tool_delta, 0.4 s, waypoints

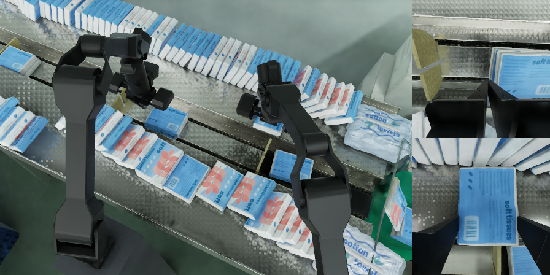R 186 792 487, 15 93 35, 91 1 -42, 77. L -189 799 540, 0 100 -3, 92 -1 -39, 0. Camera 864, 0 88 48, 100 0 0

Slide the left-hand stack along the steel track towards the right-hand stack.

R499500501500500500509 L500500500
